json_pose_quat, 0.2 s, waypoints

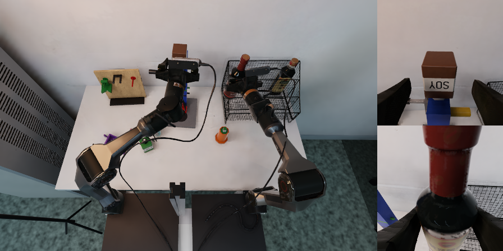R 444 -212 325, 92 17 -35, 17 -98 -2, 62. L 410 21 433, 98 -7 -18, -7 -100 -2, 80. Camera -110 0 965, 46 -2 -89, 0 -100 2
{"right": {"position": [0.444, -0.212, 0.325], "rotation": [0.059, -0.818, -0.065, -0.568], "gripper": 0.062}, "left": {"position": [0.410, 0.021, 0.433], "rotation": [0.017, 0.769, -0.034, 0.638], "gripper": 0.080}}

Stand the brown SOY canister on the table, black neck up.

{"right": {"position": [0.470, -0.258, 0.325], "rotation": [0.000, -0.826, -0.057, -0.560], "gripper": 0.048}, "left": {"position": [0.408, 0.022, 0.438], "rotation": [0.023, 0.767, -0.036, 0.640]}}
